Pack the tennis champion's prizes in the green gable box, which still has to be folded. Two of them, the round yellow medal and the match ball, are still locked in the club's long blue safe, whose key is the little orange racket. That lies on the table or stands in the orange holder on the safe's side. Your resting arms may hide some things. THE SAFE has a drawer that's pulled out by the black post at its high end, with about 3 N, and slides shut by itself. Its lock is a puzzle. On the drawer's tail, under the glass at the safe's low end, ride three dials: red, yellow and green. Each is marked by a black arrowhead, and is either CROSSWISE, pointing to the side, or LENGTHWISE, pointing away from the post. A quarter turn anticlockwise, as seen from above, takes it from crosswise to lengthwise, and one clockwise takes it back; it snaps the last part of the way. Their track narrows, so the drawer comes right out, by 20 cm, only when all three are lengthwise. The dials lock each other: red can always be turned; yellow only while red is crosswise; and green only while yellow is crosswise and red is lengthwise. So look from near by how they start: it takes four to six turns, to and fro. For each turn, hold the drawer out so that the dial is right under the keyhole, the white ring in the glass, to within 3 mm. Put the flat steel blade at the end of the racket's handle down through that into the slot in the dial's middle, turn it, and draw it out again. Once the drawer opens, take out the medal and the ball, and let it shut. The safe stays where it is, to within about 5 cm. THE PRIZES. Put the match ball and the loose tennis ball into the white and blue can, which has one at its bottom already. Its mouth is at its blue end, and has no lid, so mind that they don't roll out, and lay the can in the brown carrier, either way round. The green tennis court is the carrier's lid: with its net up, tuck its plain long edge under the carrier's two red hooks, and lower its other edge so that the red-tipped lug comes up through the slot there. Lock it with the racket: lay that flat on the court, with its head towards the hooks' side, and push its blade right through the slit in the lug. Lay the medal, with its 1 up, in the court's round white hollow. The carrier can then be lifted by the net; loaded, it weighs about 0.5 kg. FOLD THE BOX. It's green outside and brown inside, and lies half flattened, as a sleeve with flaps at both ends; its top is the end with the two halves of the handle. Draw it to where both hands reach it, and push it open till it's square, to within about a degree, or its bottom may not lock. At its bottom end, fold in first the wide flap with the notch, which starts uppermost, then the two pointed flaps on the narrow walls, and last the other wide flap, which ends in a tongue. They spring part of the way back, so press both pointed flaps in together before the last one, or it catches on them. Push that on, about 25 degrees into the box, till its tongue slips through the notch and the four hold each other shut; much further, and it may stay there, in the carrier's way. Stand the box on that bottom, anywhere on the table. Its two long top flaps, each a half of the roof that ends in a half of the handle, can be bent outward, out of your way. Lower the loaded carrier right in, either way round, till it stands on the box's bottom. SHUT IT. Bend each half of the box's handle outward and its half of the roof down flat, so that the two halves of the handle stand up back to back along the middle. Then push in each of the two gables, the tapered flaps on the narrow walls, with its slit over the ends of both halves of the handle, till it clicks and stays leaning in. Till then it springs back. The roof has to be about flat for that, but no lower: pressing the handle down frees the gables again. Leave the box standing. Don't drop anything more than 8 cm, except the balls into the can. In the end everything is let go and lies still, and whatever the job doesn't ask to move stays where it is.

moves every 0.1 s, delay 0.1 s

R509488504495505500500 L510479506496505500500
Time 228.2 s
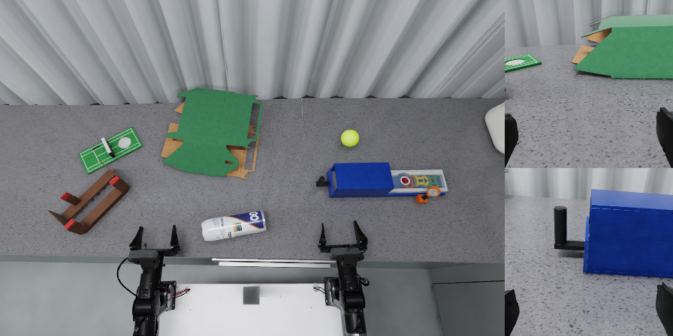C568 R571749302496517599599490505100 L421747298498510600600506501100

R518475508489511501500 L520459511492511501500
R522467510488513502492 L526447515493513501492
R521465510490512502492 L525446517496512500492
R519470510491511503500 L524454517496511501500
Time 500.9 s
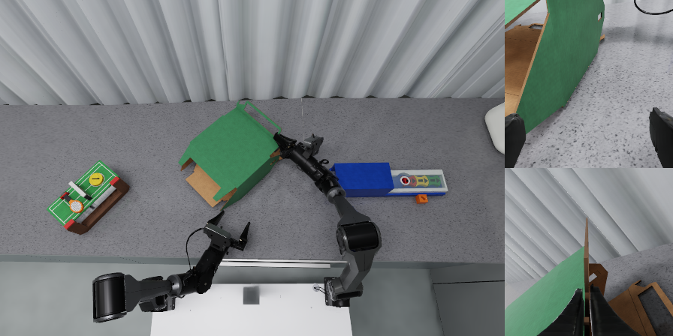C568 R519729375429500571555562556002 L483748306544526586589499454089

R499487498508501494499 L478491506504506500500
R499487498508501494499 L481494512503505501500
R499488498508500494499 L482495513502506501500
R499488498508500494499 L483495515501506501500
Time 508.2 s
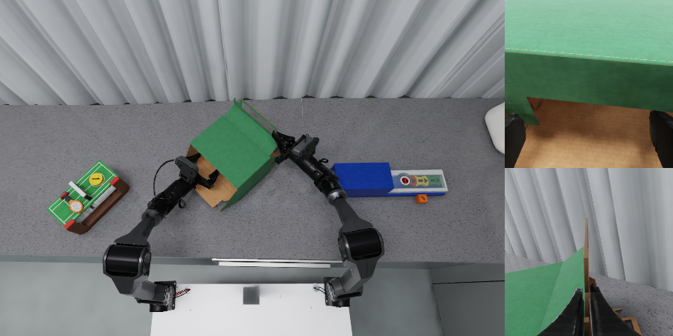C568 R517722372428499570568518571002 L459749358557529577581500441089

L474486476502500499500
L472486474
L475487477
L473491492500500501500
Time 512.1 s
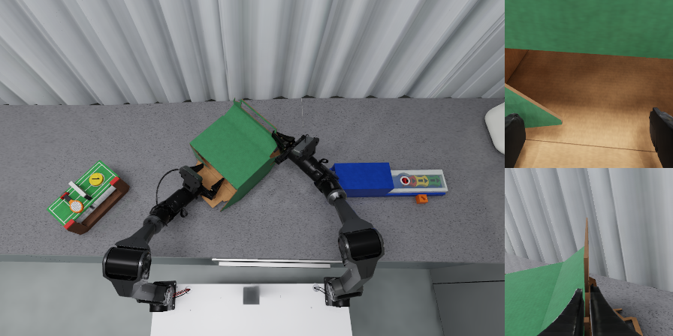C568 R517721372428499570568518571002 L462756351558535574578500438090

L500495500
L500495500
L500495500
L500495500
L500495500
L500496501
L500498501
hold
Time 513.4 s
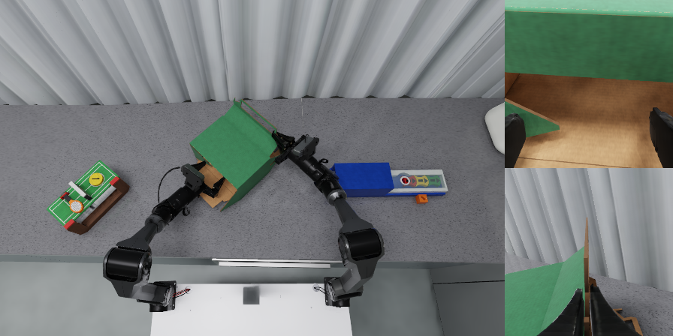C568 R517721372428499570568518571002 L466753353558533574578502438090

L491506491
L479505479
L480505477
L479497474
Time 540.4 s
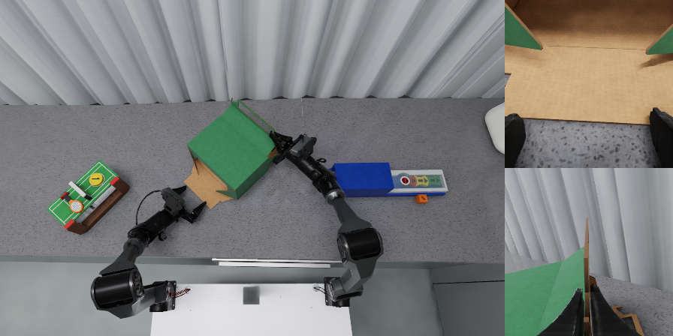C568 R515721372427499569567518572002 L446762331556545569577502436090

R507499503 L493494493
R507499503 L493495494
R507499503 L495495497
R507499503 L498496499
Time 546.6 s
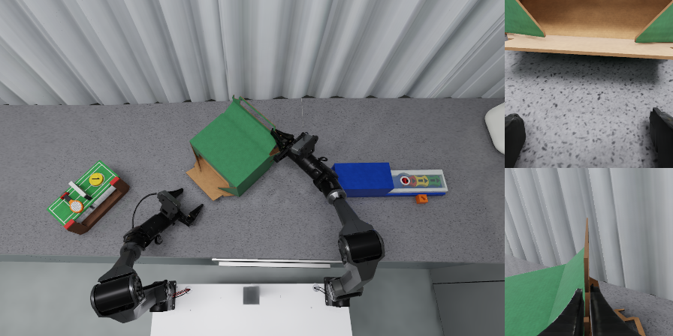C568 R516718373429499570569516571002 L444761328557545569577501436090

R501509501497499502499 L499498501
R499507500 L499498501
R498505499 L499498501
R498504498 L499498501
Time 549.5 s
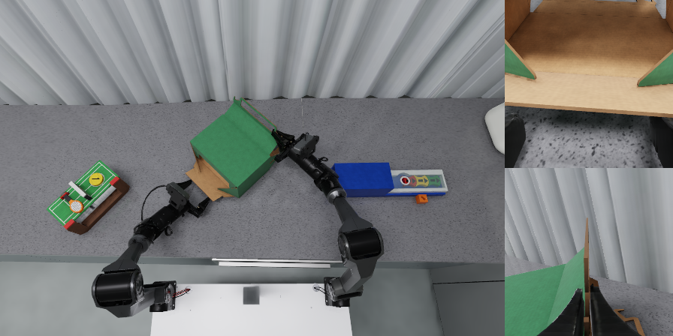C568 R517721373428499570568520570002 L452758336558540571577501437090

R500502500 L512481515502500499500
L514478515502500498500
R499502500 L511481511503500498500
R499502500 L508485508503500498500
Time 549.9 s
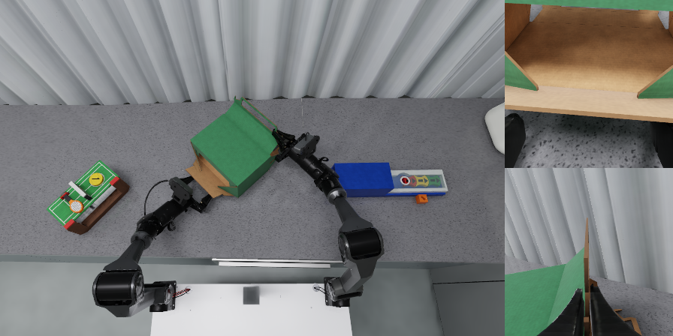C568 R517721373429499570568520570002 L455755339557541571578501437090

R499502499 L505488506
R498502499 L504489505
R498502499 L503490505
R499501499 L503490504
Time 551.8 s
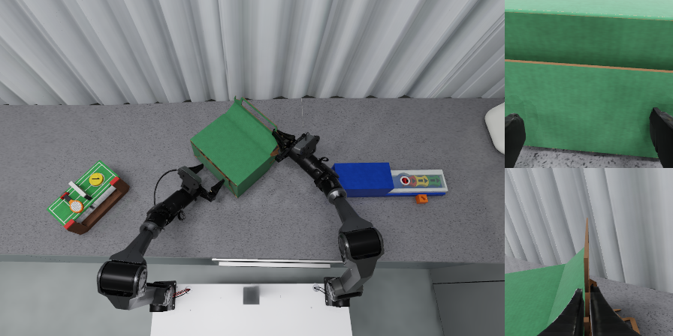C568 R517721373429499570569520570002 L464749348559534573578500437090

R498501499 L512497513503500500500
R498501499 L512495511503501500500
R497501499 L511496510503501500500
R497501499 L510497509503501500500
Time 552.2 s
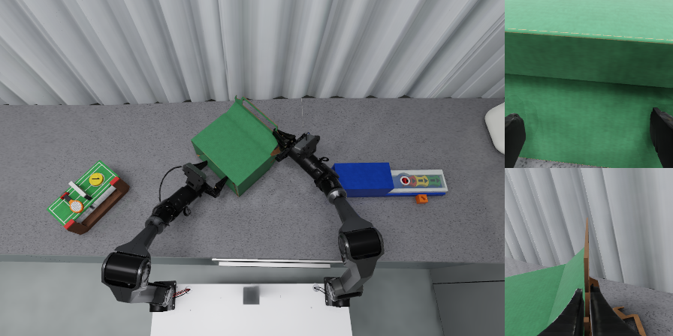C568 R517721374429499571569520569002 L467751351559534573578499438090

R498501499 L507496506503501501500
R498501499 L505495504503501501500
R498501499 L503494503503501501500
R498501499 L503494502503501501500
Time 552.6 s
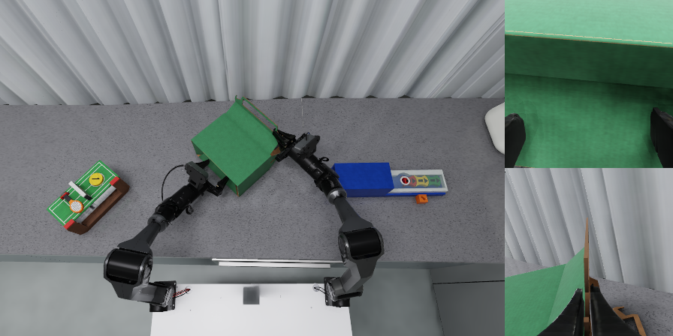C568 R517721374429499571569520569002 L468751353559533574578499438090

R498501499 L495492495503501501500
R498501499 L487490487502501501500
R498501499 L483489481
L483489479502502502500
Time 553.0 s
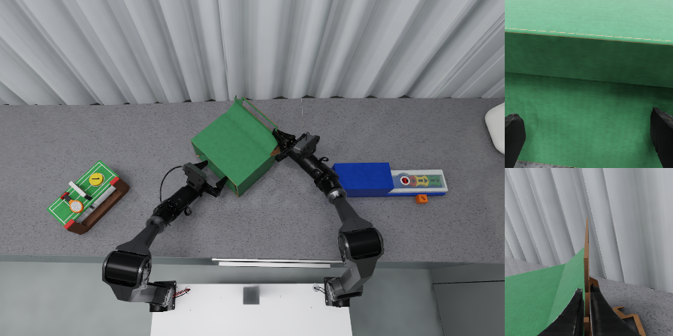C568 R517721373429499570569520570002 L466750351558533574579499439090

L487490481503503502500
L493491487503503501500
R503498501 L494493489502503501500
R504497501 L494494490
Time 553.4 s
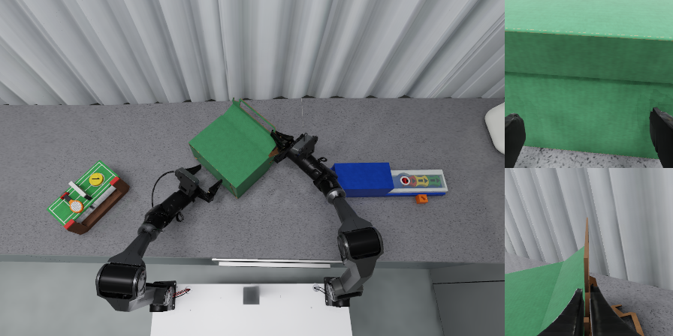C568 R516722373428500569568520571002 L461748346559533574579499438090

R503498501 L494495490
R503498501 L495496491
R504498501 L495496491
R503498501 L495497491
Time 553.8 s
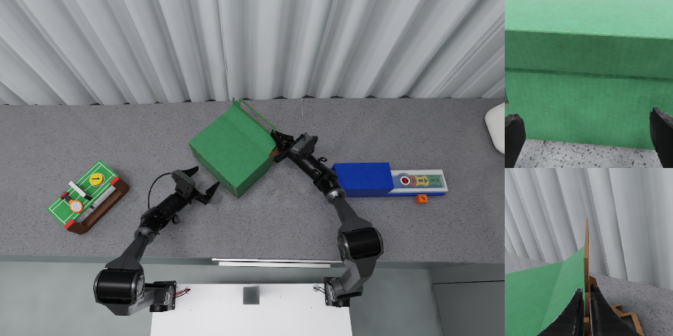C568 R516722373428500569568520571002 L459747344559533574578500438090

R503498501 L495497491
R504498501 L497498494
R503497501 L498499496
R503497501 L499499497
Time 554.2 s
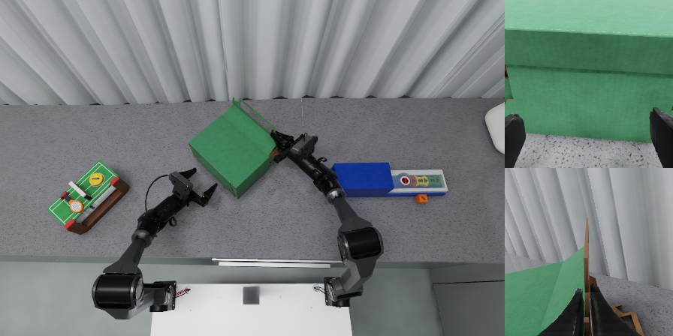C568 R516722373428500569568520571002 L458746342559532574578500437090

R503497501 L500499497
R504498501 L500500497
R503497501 L500500498
R503497501 L500500498
R503498501
R504498502 L500500498
R503497501 L500500498
R503498501
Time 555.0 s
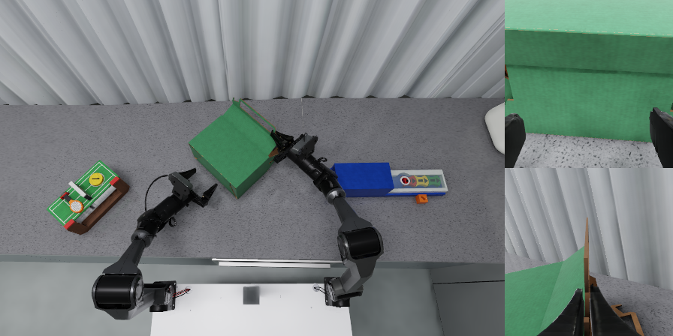C568 R516722373428500569568520571002 L458746342560532573578500437090

R503498501
R503497501
R503498501
R503498501
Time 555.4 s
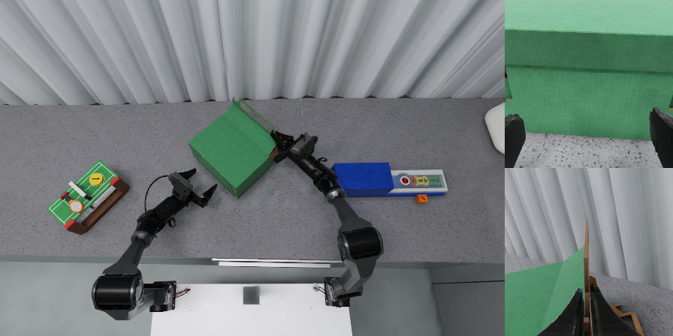C568 R516722373428500569568520571002 L458746342560532573577501437090

R505496502 L486496495498498502500
R506495503501502501499 L473491491496497504500
R506495503 L471492490495496503500
R505495502 L467492490494496504500
R505495502 L463489492495495504500
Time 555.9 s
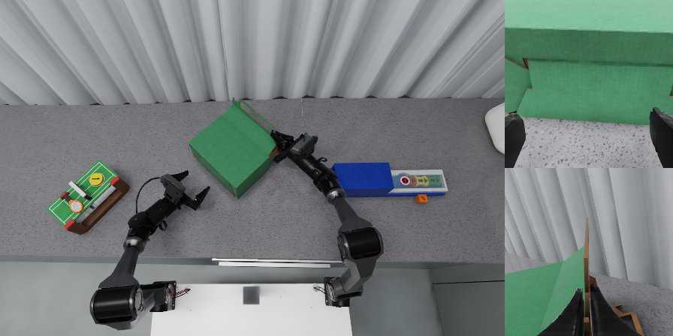C568 R516722373428500569568520571002 L450743338557536574578502438090

R505495502 L466489493495495503500
R501485497504501498499 L479494498497496501500
R496475492508501495499 L489499502498496500500
R493467489511501491499 L492500506499496499500
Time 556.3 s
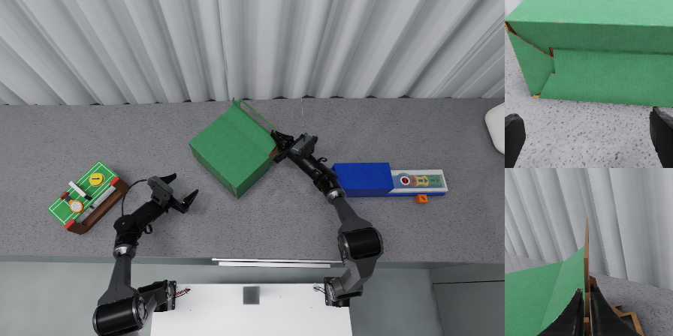C568 R516721373428500569568519571002 L443740334555540573579503439090

R492461487513500489499 L493500507499495499500
R495460489513500489499 L493501507498495499500
R498460491513499489499 L493501507498495499500
R501464492513499490499 L492501508499495500500
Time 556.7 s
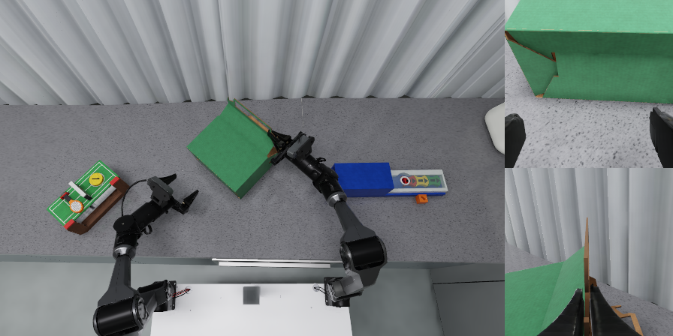C568 R512713368426501567567502574002 L443740334556540573579502438090

R503465493513500490499 L493501508499495500500
R506468494513500491499 L493501508499495500500
R509470494513501491499 L492501509499495500500
R511472493513501491499 L492501509499495500500
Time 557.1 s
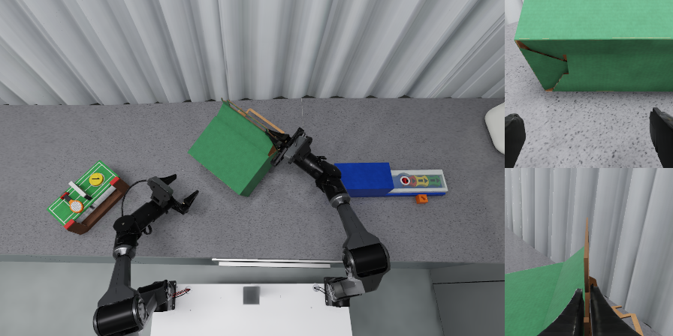C568 R510705364422501563562484577002 L443740334556541572579502438090

R510473491513500492499 L492501509499495499500
R508475489514500492499 L492501509499495499500
R506477487514500492499 L492501509499495499500
R504481486513501493499 L481495517502489501500
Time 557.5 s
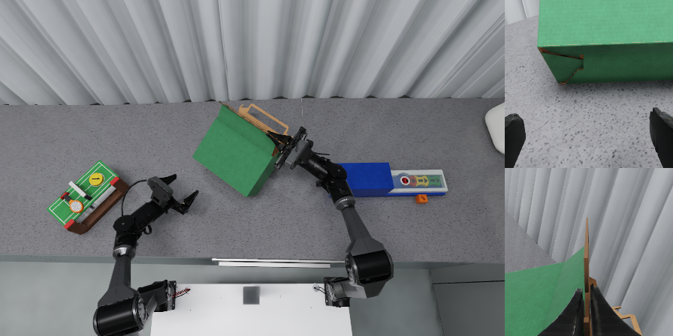C568 R510699358419501559554464576002 L443739334556541572578503438090

R503485486512502494499 L469490526504483502500
R503489490509503496499 L464488529505481503500
R499493488508503496499 L457485530505478503494
R495495485508503495499 L453484529505477503494
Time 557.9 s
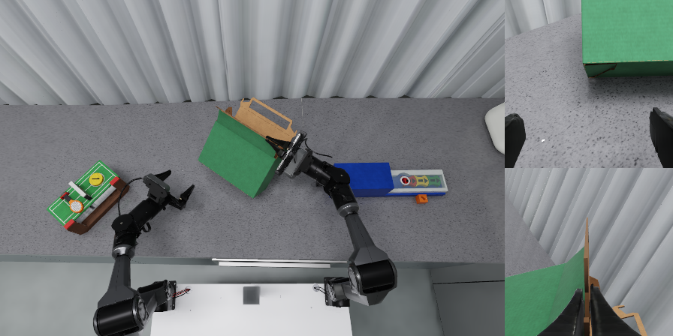C568 R510697353418500557549452572002 L438737338548539579584507446089

R495497487508504496499 L456485526504478502500
R493500488507505496499 L453484523504477502500
R492503489506506496499 L450483521504476503500
R494504493504506497499 L454485518504478503500
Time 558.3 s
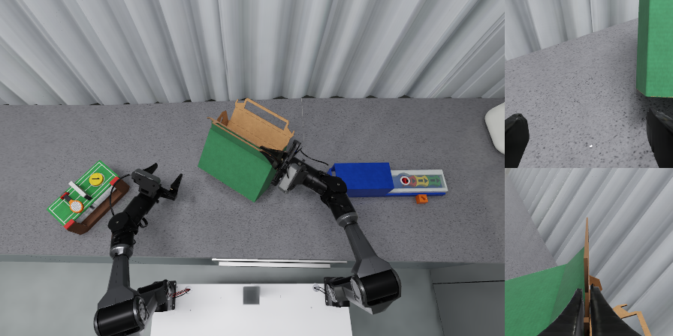C568 R505696344416500554543440567002 L427732344532535588592512462085

R493506492505506496499 L452485516503478503492
R491509490505505496499 L449484514503477503492
R492509492504505496499 L453485511502479502500
R490512491504505496499 L451485508502478502500
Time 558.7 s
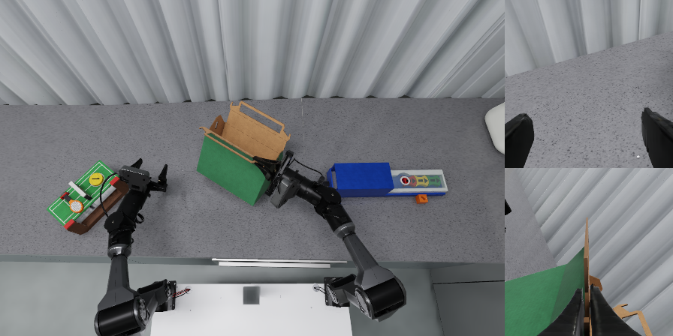C568 R500696336415500553538430561002 L416727348514532594597516480078

R488514489505505495499 L448484505501476502500
R491513493503505496499 L453486503501479502500
R490515491504504496499 L452486500500478501493
R488517488505504495499 L450486497500477501493
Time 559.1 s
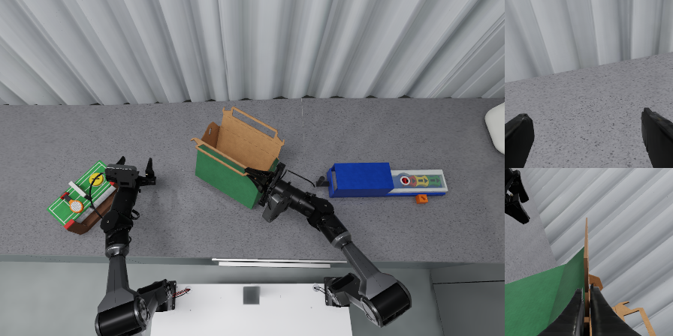C568 R495699328414499552533423554002 L404723349496529596599517499076

R490516491505504495499 L456488496500479501500
R488516490506503495499 L454489493499478501495
R487515487507502495499 L452489490498477501495
R490512490506502496499 L459490490498481501500
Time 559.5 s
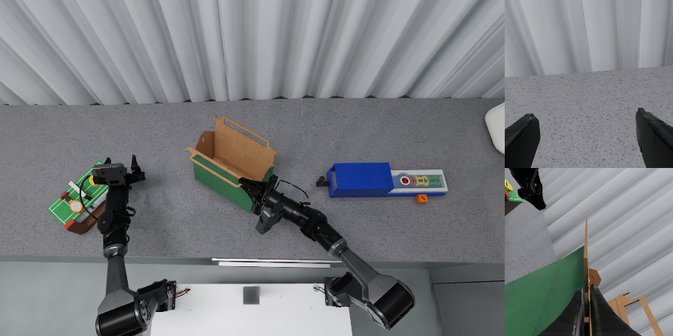C568 R490703321414499552529416546002 L392719348478529593597516518068

R488514488508503495499 L459491486497480500495
R486516485510503495499 L457491482496479500500
R490513490508502496499 L464493485496483500500
R489515489509502496499 L464494480495481499495
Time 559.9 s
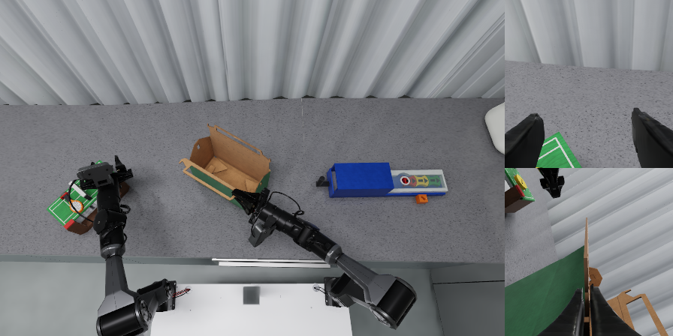C568 R486708314414499552523410537002 L382717344461531587592514536063

R486520486510502495499 L462495476494479498500
R488519489507501495499 L470496480495484499500
R487525490508501494499 L470497477494483498495
R486529489508501493499 L470499474493482497500
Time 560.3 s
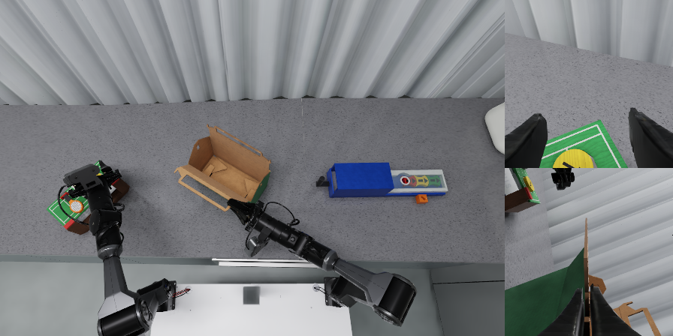C568 R483711308414497551520406527002 L373716338448536578585511552057

R488526492507501494499 L475498477494485499500
R493518499503502496499 L481500479494488498500
R497509503 L486502481495489497500
R498505504 L487503480494489496495
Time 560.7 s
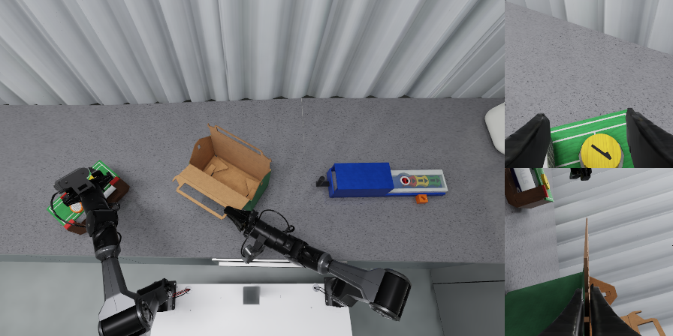C568 R480717305414499551514403522002 L368717332441543568577507563054

R498504503500501500499 L487504479494489495495
R498503503 L489501484495492498500
R498503503500501500514 L491501486495493498500
R498503503500500500509 L492502486494493498500
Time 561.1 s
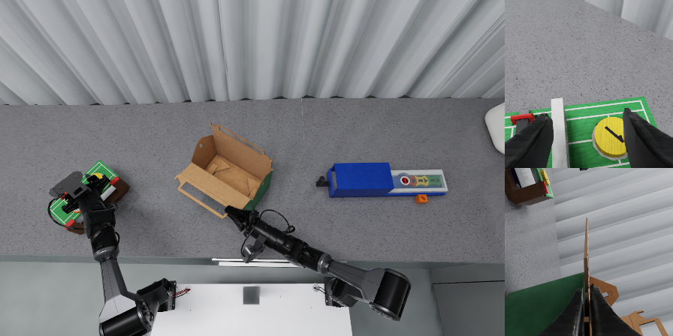C568 R481718305415500553514404522004 L366719327439550561571501570050

R497503503 L493502486494494498500
R497502502 L493501489495495500500
R497502501500500500509 L493500489495496501495
R497502502500500500509 L492500489495495501495
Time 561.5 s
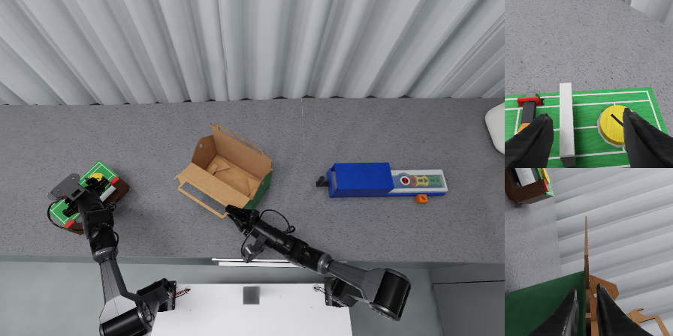C568 R481718306415500553515404523013 L367721324440555557568498573049

R497503502500500500505 L492500488495495500500
R497503502 L492501487494495499500
R497502501 L493500489495496501500
R497502501 L493499492495497502500
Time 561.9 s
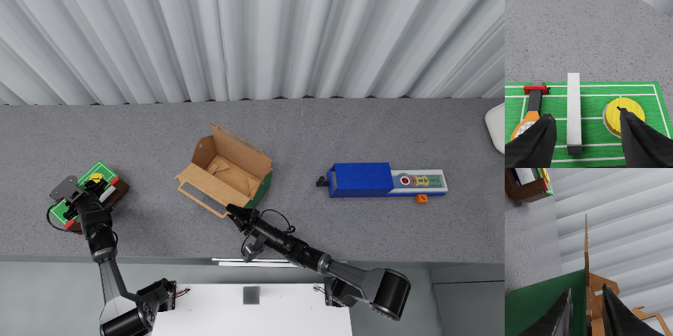C568 R481718306416500554515404524020 L367722322441560554565496576046

R496502501 L493497494496498504500
R496501501 L493497495496498504500
R496501501 L492497496496499504500
R496501501 L492497496496499504500
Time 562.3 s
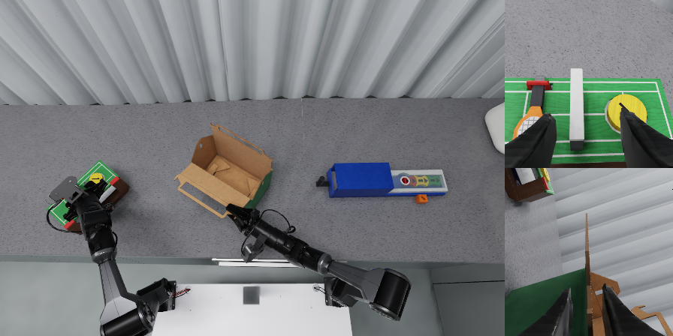C568 R482719306416500554515404524020 L367722321441560554564495577046

R496501501 L492497496496499505500
R496501501 L492497496496499505500
R496501501 L493497496496498505500
R497501501 L492497496496498505500
